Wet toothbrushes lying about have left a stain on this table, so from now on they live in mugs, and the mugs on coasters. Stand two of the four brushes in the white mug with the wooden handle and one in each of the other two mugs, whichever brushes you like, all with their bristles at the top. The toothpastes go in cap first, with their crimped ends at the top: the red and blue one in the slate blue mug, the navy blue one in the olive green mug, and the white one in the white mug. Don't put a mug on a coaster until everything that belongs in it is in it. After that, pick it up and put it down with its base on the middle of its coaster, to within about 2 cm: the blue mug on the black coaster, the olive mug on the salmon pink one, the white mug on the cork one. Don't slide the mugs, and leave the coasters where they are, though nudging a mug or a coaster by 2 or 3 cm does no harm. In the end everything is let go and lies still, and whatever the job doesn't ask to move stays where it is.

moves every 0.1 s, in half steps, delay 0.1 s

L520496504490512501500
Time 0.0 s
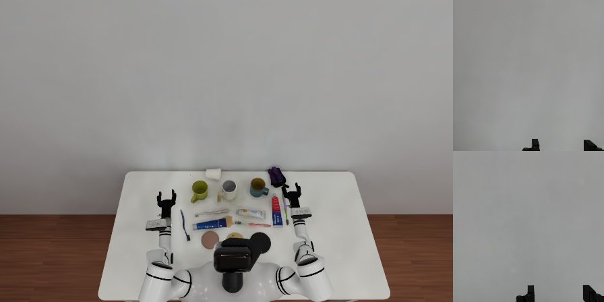C556 R583832423492500600600506507062e577787315 L420830410490498599598484510062e427789308

L539490508480526504500
L529482507477530506500e370436485
L521482508477528510500
L535484507479530510500
L537484506481532510500
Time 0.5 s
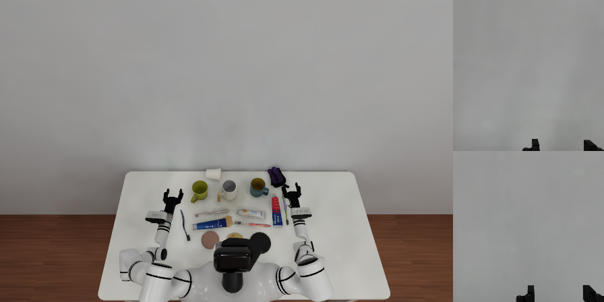C556 R583832423492500600600506507062e577787315 L432828412513515598599486490062e405777306

L539484506481532510500
L541484508481532512500e462436522
L543484506483532514500e472440525
L542488502483532514500
L546488501485532515500
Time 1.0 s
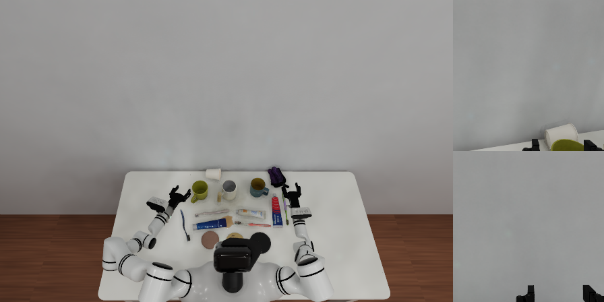C556 R583832423492500600600506507062e577788314 L444826412538535586593489464062e395761313

L547482505488532517500
R489504489491488491500 L548484501487534515500
R478508478484476481500 L549482503490534517500e515442549
R480514464482476476500 L551480503492534519500e520446544
R485516465482476476500 L548488495492534521500
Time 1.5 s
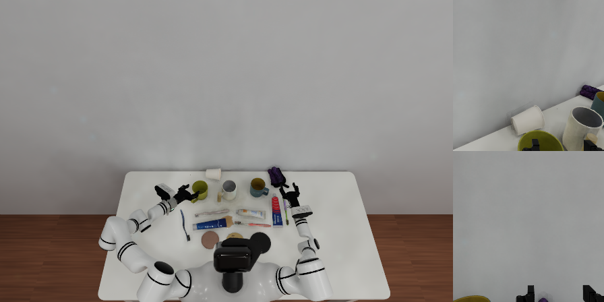C556 R579832421481508598598500519062e578790305 L457824411555551566579493440062e396745326

R487512467482474476500 L548490493492534523500
R489508469482474476500 L552486495494534521500
R489506469481474474500 L547494489494532525500
R487506469483474473500e578466480 L547498485494532525500
R489506469483474473500e580458492 L547500483495532527500
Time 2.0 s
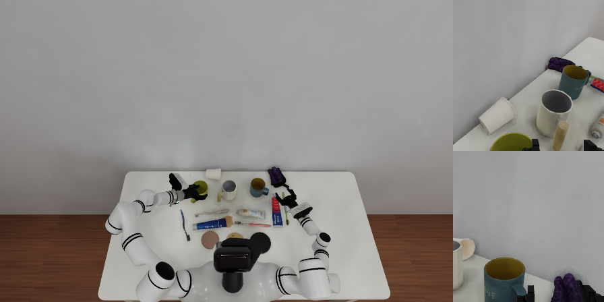C556 R571836413461530587589488545062e590788294 L468824407559568544560499420062e404735336

R495504472484474475500 L544502482495530527500
R501500486492484483500 L531500487498520516500
R495498488493486487500 L523502488500516516500
R484504481489482487500 L521508484498514518500
R489498487490482485500 L527502485498516518500
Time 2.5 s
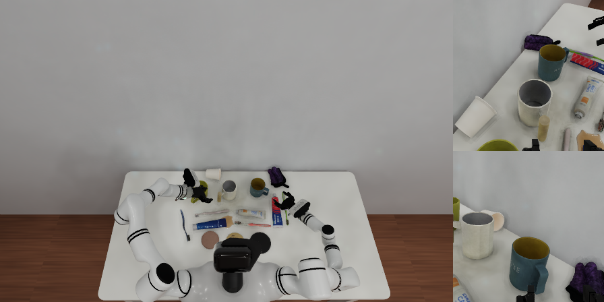C556 R567837406452547574577483561062e603780295 L476825403552580529544504411062e412729341

R495498494495490490500 L517500492499510510500
R496496496497492490500 L513500493501508508500
R493502491495490492500 L509506489499506510500
R493498493495488492500 L513504491499508512500
R495502492495490492500 L511504491499508512500
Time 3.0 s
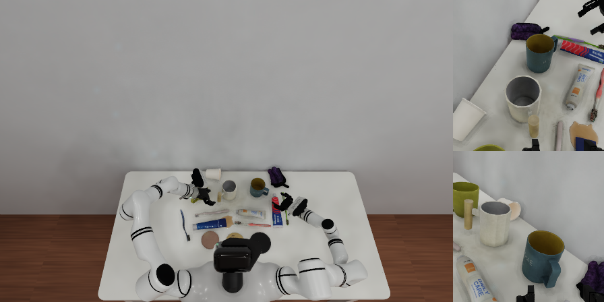C556 R565838404449555566569481570062e609774298 L479826400545586524537506407062e417727344

R493500495495492490500 L511504489497508510500
R491500493495492492500 L511504489497508510500
R496496498499492494500 L510502495501506506500
L506500497
hold
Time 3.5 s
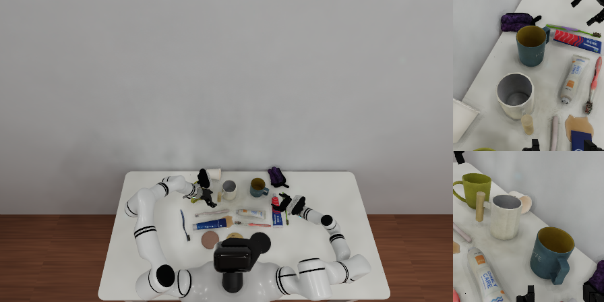C556 R564838402448560560563480575062e612771302 L482827398540590521532508405062e421725345

hold
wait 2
R491506489491490491500 L500512484497502512500
R480512478482478482500 L501526466492504525500
R476504480484470477500 L508528455493510531500
R478502482484470479500 L507528451493510533500
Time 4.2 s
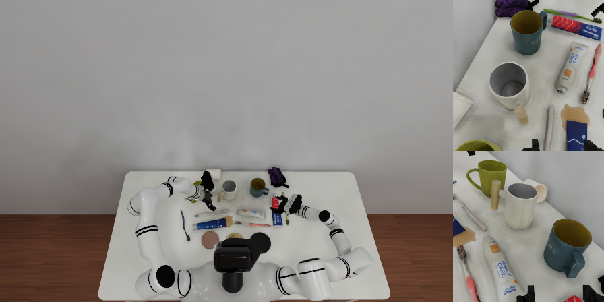C556 R561841398447569549554482583062e613766307 L481831394529594517531508405062e424724347

R480506480484472479500 L507528451493510533500
R478506482484474479500 L507528451493510531500
R485500491491484487500 L507516469496506518500
R487500495491486489500 L506518475496506517500
R489510487489484487500 L500522478496504520500e537524506
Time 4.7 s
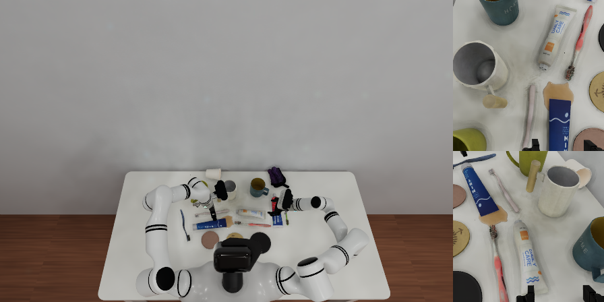C556 R556843393451583528533488594062e612758321 L482836384506599511524509403062e436724350

R481506492489482487500 L503524472496506520500e539530506
R485502495493490493500 L500516482497504512500
R488502499496494496500 L501514488497502508500
R493508495493492495500 L501514494497500510500
R490508497495490494500 L501516490497502510500e516532500
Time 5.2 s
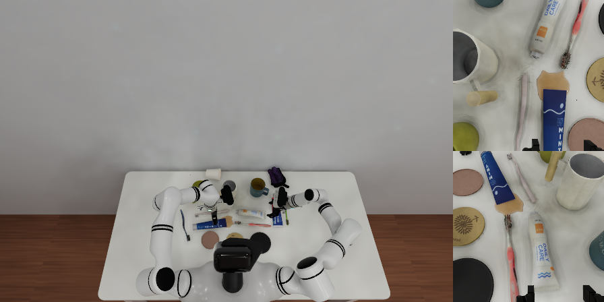C556 R554845391456588516522493597062e607756329 L481841380494599508520509403062e443729350

R488504499495492494500 L501514488497502508500e508536501
R489506495493494495500 L493518489497500510500
R490506497495492494500 L497516488497500510500
R492506497496492496500 L501512490497502508500
R494502499 L499506494e504522498
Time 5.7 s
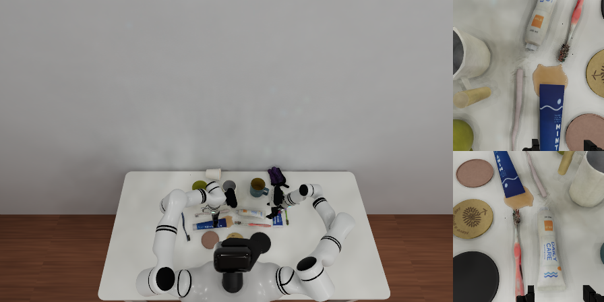C556 R553846390460591509514496599062e603755334 L481844378486599506518509402062e448735350

R494500499 Le494518499
R496500498 L496504496
R496502498
hold
hold
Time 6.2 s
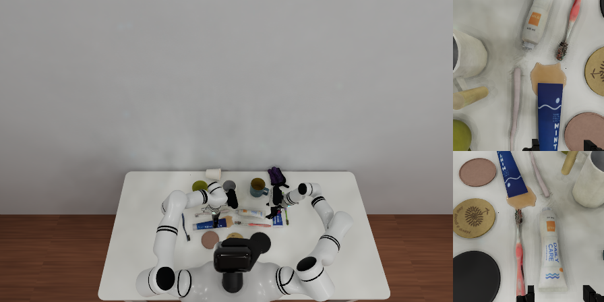C556 R552846390460591508513497599062e601755335 L481845377484599506518508402062e448737350

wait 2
R482524504
R465548507
R464538504
R466536505500498500500 L502530504e497540494
R467546509 L505560506e507566489
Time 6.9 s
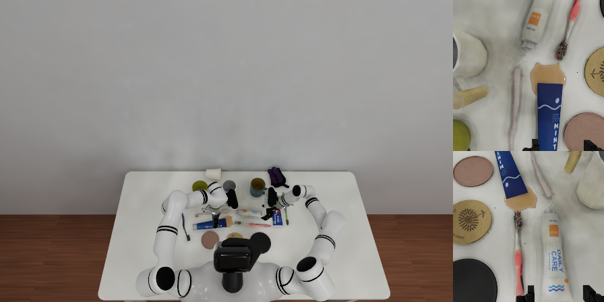C556 R547854391460591508513497599062e595759337 L482845378485599506518509402062e449739350

R470538503 L497556492
R472532503 L505554493
R477536506 L506564503
R480524502 L504548496
R484516500 L503538494
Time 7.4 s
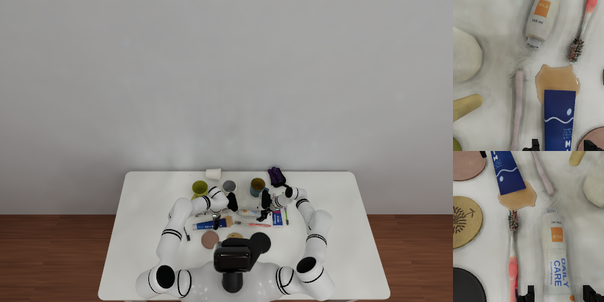C556 R541863392461592508513497599062e586764339 L482859379484599506518509402062e453751347

R490516503 L498542502e510538483
R490510501502500500460 L498540498500500498460e508536483
R494502501500500500460 L497532492500500500460
R500500500500498500460 L500516498500500500460
R502500500500498500461 L500508498500502500460
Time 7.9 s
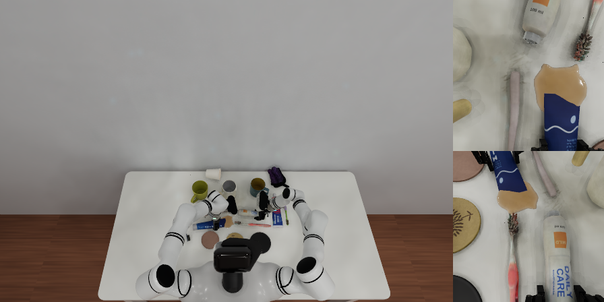C556 R539866393460591508513497599039e583765340 L481867379485599506518509402043e456758344

R500500500500500500461 L500506498500502500460
R500500500500500500461 L500506498500502500460
R500476502 L500506498
R498452502 L500506498
R497438510507492493490 L500484500
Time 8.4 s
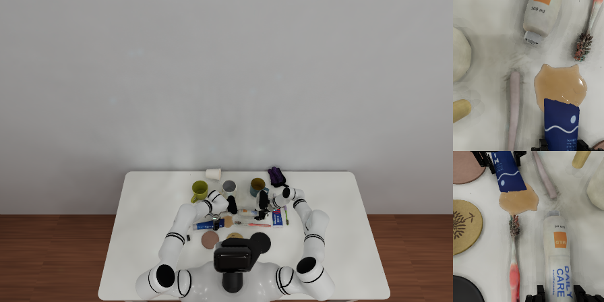C556 R539863393460591508513497599039e584764340 L481867379485599506518508402042e455757344

R497436514513486487490 L498462502
R490438519519478484490 L493442513505496493490
R488442521522474480490 L490434523513490489490
R484444524522472478490 L481436530517488484490
R478442526522472480490 L479438534518486480490
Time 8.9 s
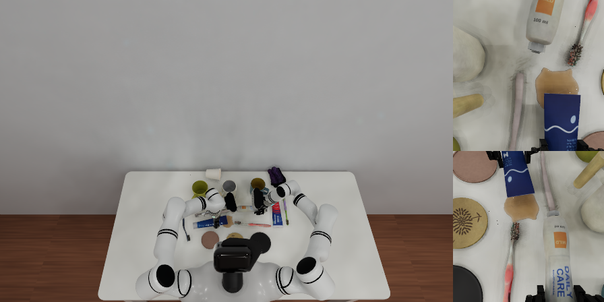C556 R537849395472595514496484599039e590754342 L482856380491599510523511403042e444750348

R477444528522474480490 L479440536520482478490
R476446526522474480490 L480442538522482476490e406474485
R475448529522472480490 L480444538522484476490e409482477
R473448529522472478490 L474448539520484478490
R471450531522474478490 L476448541520482478490
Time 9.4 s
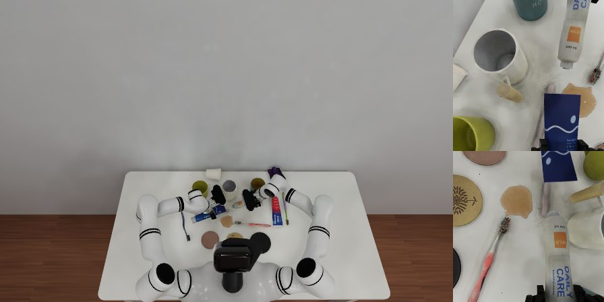C556 R532836401485595527469470590039e586745348 L480842388509596527540521411042e422742345

R467452531520474480490 L478448542520482476490
R467456529520474480490 L478450540520484476490
R465456530522472480490 L474452543520482478490
R463458530520472480490 L476456543520484478490
R463460530520474478490 L478458542520484476490
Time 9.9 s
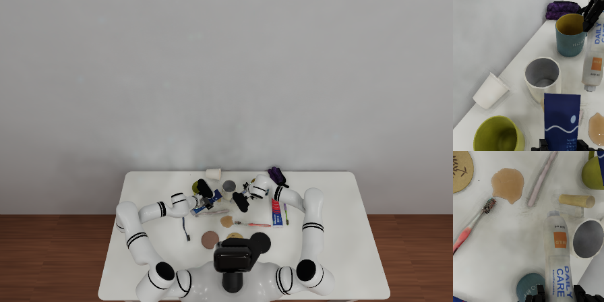C556 R525825409495591542443463573039e576738352 L476828398523586546559525423042e407741337

R465462532522474478490 L476462541520482476490
R465464530522472480490 L476464541520484478490
R467466529520474480490 L480470538518484478490
R465468530520474478490 L481472536518484476490
R467472529520474478490 L485476534518484476490
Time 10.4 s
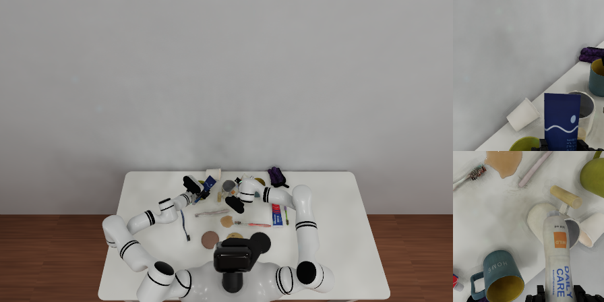C556 R517817417500582557421465551039e566734353 L471818410532570564575523438042e398749326

R467474529520474480490 L483478536518484476490
R468478527522474480490 L487482533518484474490e511584445
R468480527522474480490 L487486531518484474490e523590444
R468484523520474480490 L490494525518484474490
R472486521518476482490 L494494523516486476490
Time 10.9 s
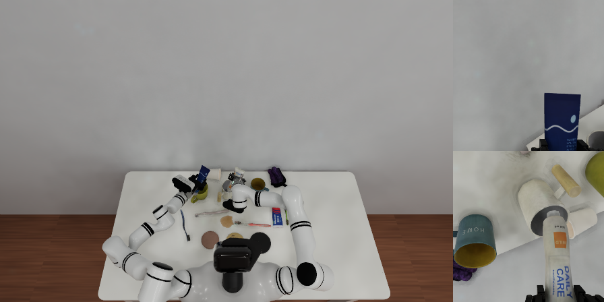C556 R510812424500570572406475525039e558734353 L466811421534549580588515454042e400767314

R483490514511484487490 L501498512510490483490
R485494512511486489490e496522498 L501498512511492485490
R485494514513486489490e498528498 L499494514511492485490
R491502509511488489490 L499496512509492487490
R495500507507492491490 L503496510509494489490e540536480
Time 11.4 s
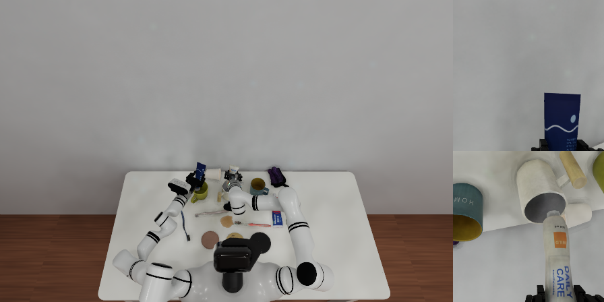C556 R505810428497561579401485507039e556737353 L463810425531536588593506464042e408780306

R493500509509490491490 L503498510509494489490e544536480
R491498511511486489490 L503500510508492481490
R489500509511486487490e508528497 L501500510510490481490
R493500507509488489490e510532495 L501498508509492489490
R500506502504496498490 L506498501506498495490
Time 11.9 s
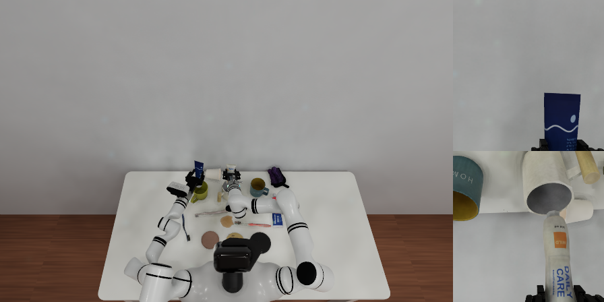C556 R503809430493554584400494495039e556740352 L462810428528525593596499472042e418787302

R502504500 L504494502
R500500500 L500496500
L500494500
L502494500
L502494500
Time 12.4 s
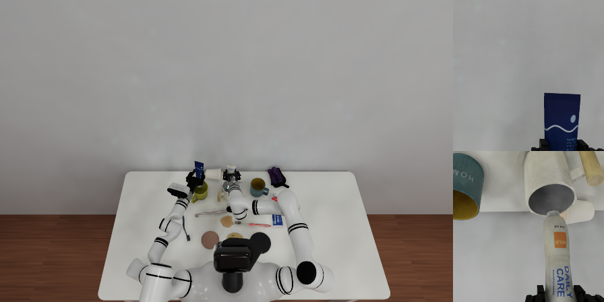C556 R503810430493553584400495494039e557742352 L463810429528524593596498472042e419788302

hold
hold
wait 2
L500526504
L501552506500498498490
L503568506
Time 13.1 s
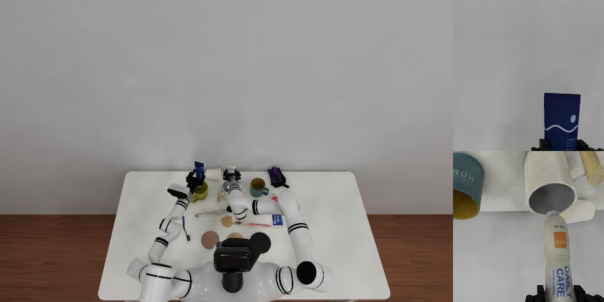C556 R503810430493553584400495494039e557742352 L462813429527523593596498472042e420788303

L508566503
L506542503
Re504516498 L506538503e505492526
Re506516497 L506548503e510490537
R502506498 L494552505
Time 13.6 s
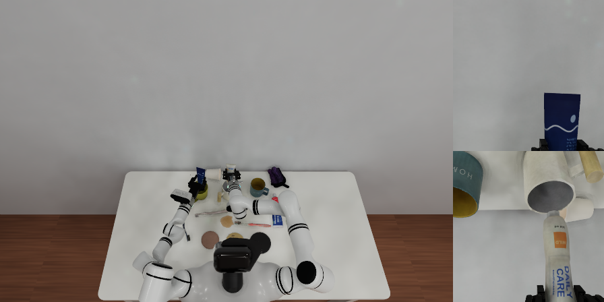C556 R503809430492553585400495494039e557744352 L463828429527523593596498472042e424788308

L502538504
R498524502 L510528503
R500550504 L510522501
R502572500 L508508501500502500520
R498576500 L508502501500502500520
